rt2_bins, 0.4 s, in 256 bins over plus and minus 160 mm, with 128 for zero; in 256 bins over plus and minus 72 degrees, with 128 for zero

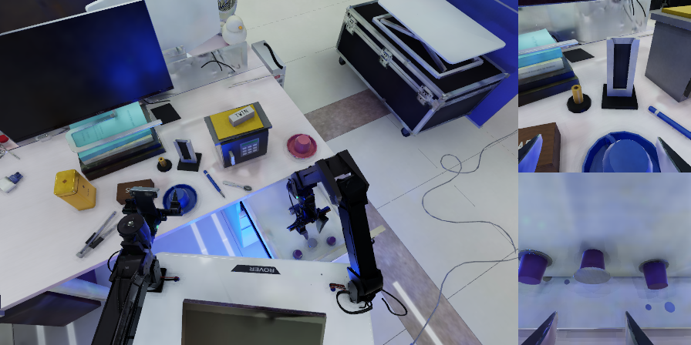R 202 -203 -93, -48 -29 -83, 52 -86 0, 50. L 236 305 118, 97 2 -24, 2 -100 -2, 88. Camera -105 -2 873, 50 1 -87, 6 -100 2

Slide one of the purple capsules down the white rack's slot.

0 126 128 112 128 128 128 110 128 128 128 128 128 128 0
